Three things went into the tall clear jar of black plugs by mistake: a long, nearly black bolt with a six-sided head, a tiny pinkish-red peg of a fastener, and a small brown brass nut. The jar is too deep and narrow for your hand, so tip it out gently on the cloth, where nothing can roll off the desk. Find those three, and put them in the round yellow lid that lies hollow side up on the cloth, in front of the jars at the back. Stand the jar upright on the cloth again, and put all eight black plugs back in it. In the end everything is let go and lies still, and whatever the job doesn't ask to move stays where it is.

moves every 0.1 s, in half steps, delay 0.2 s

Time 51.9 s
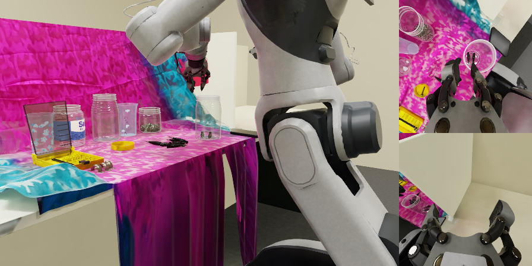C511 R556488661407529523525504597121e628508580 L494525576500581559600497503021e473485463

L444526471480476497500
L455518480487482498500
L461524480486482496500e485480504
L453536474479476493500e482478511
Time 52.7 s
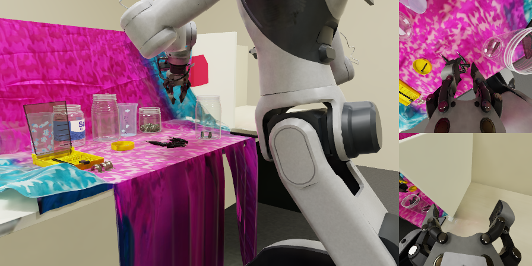C511 R556488661407529523525504597121e628508580 L476538565492594534594495534021e469480465

L453548474476472490505e484480525
L452546477477474494500
L471528486486484496500
L478524488488488495500
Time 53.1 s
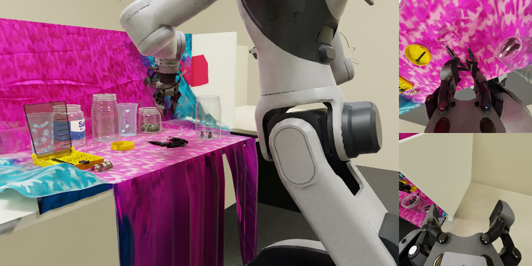C511 R556488661407529523525504597121e628508580 L468548560494598519586495550026e468479469

L476524488488486495500e489482520
L473526487488486495500e487478518
L474518489491490498500
L481514491493490498500
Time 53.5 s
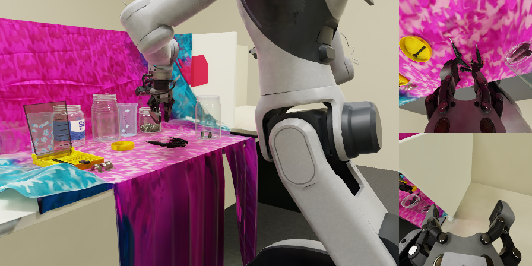C511 R556488661407529523525504597121e628508580 L463554556498600508580497560027e467478473

L488512493493492498500
L488510495493494498500e492486515
L489510497496494499500e489482513
L484508496496494501500
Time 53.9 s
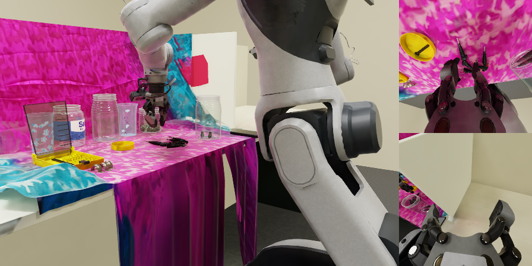C511 R556488661407529523525504597121e628508580 L461557555500600503576498565027e467476475

L488510493496494499500
L491508496496496499500
L493502498
Le495490504
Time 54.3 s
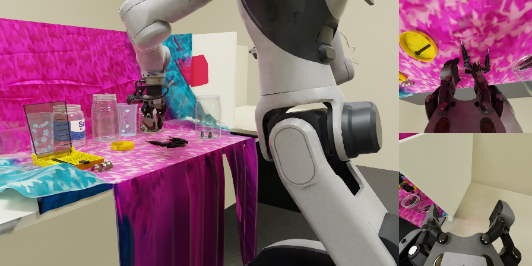C511 R556488661407529523525504597121e628508580 L459559554500600501574499568027e466475477

hold
L496500499
L496500499
L496500499
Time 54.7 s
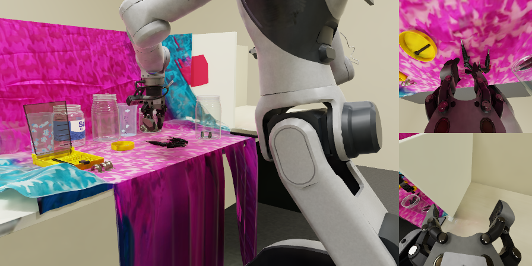C511 R556488661407529523525504597121e628508580 L459559554500600500574500568027e466474478

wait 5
L500526500
L500554500
L507564496
L507560496
L506534498499500498490
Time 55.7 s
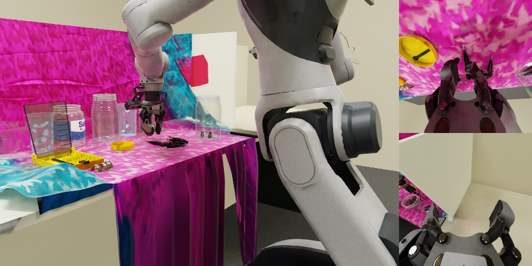C511 R556488661407529523525504597121e628508580 L457565554499600501573500568027e467476479

L508514498499500498490
L504504501500500500489
L504502501500500500494
L505502503499500498493
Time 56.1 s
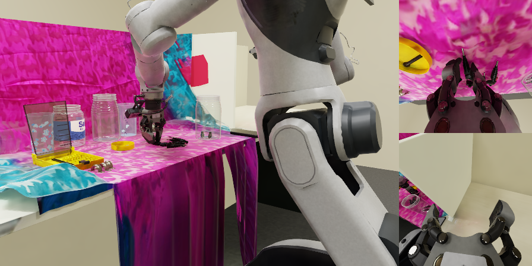C511 R556488661407529523525504597121e628508580 L458571553500600500573500568017e469479480

L504502501499500498495
L504502501500502500486
L504502499500502500486
L502502499500500500487
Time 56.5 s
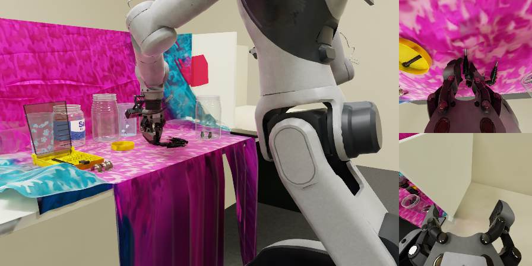C511 R556488661407529523525504597121e628508580 L458571554500600500573500568014e469479480

hold
Le495492504
L502474499e486480496
L499448498
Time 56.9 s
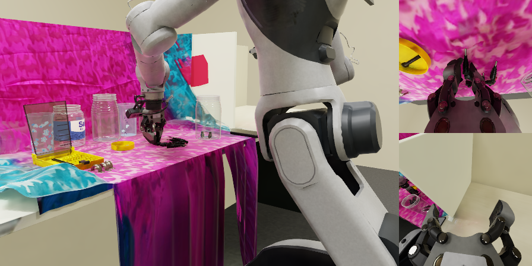C511 R556488661407529523525504597121e628508580 L458571554500600501573500568014e469478480

L508420514510512505490
L519410524519522509490
L531422527524526510490
L533436528524526512490
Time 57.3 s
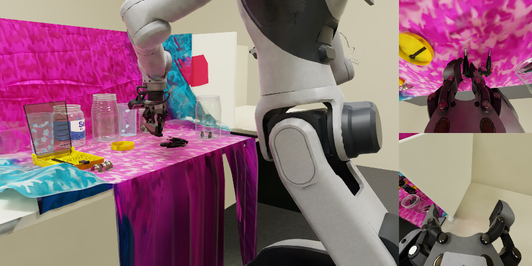C511 R556488661407529523525504597121e628508580 L462559555498600505578498562014e465474476

L537444527524528512490
L537446529524528512490
L534448525524528512490
L536446525524528512490
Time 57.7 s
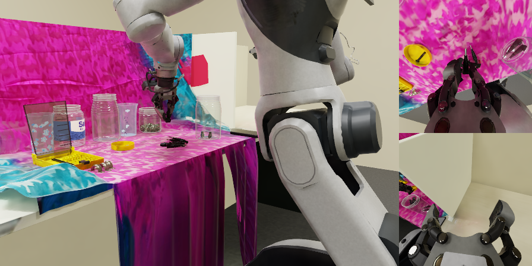C511 R556488661407529523525504597121e628508580 L469547561493597523589496545014e463471469

L536446525522528512490
L539446528524528512490
L544446531526526509490
L548446530523526508490
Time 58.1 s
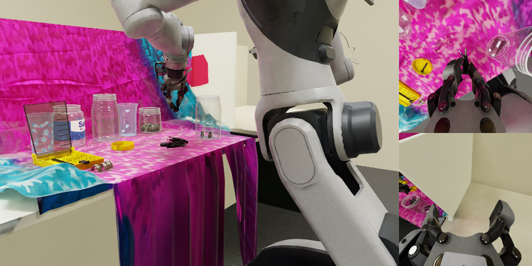C511 R556488661407529523525504597121e628508580 L478537567492591541597497525014e463469465

L558446533524528505490
L561446539526528503490
L566446541525528501490
L569444543525528501490
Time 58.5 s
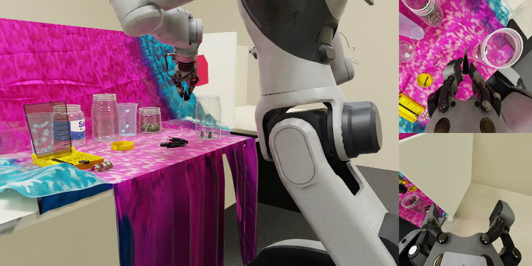C511 R556488661407529523525504597121e628508580 L489526574499582558600498505014e462468463

L559450539523524502490
L547458532519518501490
L524476518510510499490
L508488506
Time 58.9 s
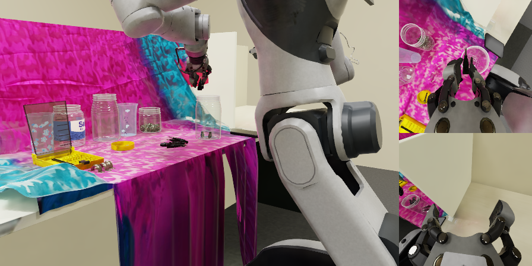C511 R556488661407529523525504597121e628508580 L502517582509572569599499488014e463469465

L499494502
L497496503
L497496503
L496496501
L496496501
hold
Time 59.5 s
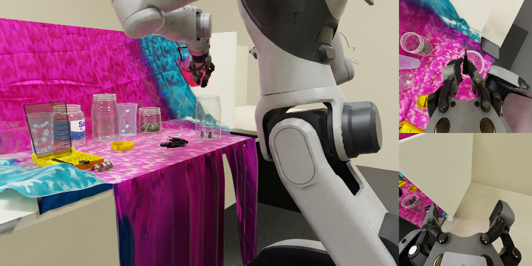C511 R556488661407529523525504597121e628508580 L503516582511571570599499486014e463469466

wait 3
L515508508
L530516518
L534544515
L524566510
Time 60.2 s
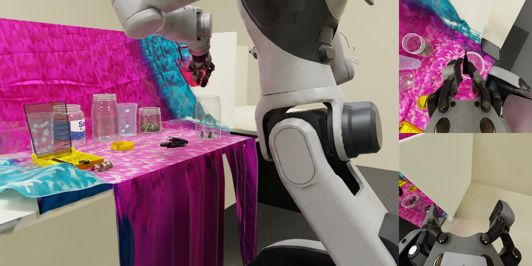C511 R556488661407529523525504597121e628508580 L504516584510570570599499486014e463470467

L511566501
L508554498
L503530497498500501514
L505514496498500501511
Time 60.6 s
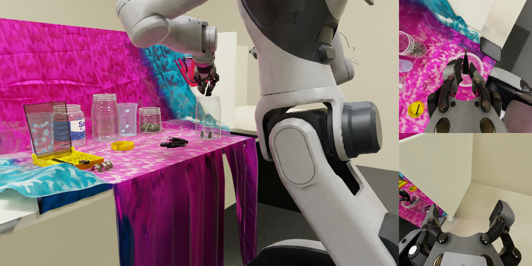C511 R556488661407529523525504597121e628508580 L508527586510570571599499486014e465474470

L504504499500500500508
L504504499
L504504499
L503504497
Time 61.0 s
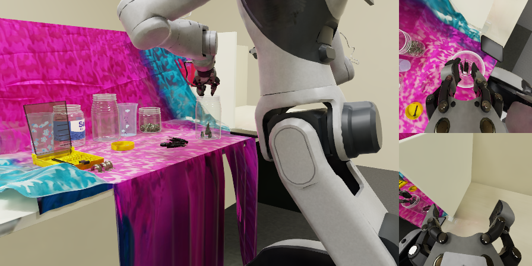C511 R556488661407529523525504597121e628508580 L508529586510570570599499486023e466475470

L495478491498502501500
L487454485
L466454476495516504500
L454472463489528505500
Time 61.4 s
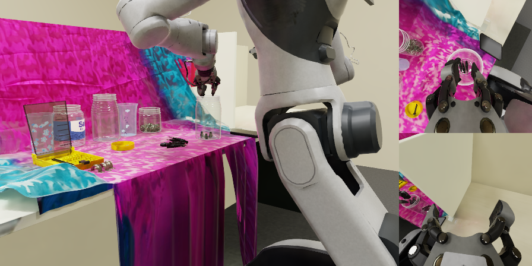C511 R556488661407529523525504597121e628508580 L507525584511572569599499485023e464472468

L439490461486528508500
L444502464486528510500
L446510466486528510500
L450516464486528510500
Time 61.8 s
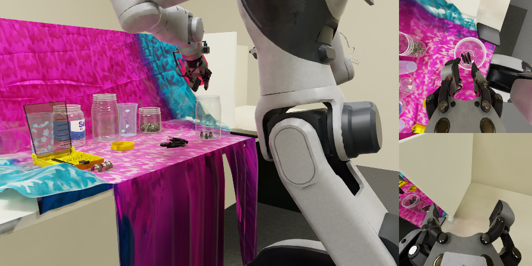C511 R556488661407529523525504597121e628508580 L501523577522578559594500465023e461465464

L453520468486528510500
L460522468489530512500
L461524472489530513500
L466526475489530513500
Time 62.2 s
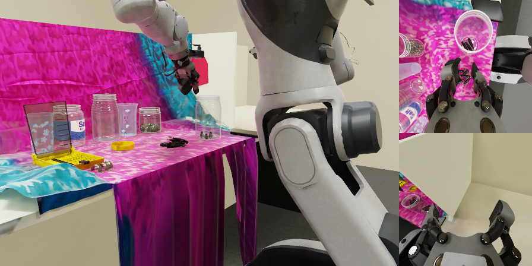C511 R556488661407529523525504597121e628508580 L493527569529584545583501444023e459460463

L469528478492530515500
L471530479492530515500
L475532480492530515500
L476532482492530517500
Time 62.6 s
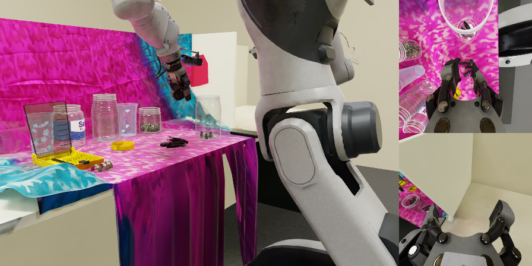C511 R556488661407529523525504597121e628508580 L487534562529591531565505424023e459458466

L478532481492530517500
L479532483494530516500
L479534483494532516500e495478526
L480536481492532515500e492472529
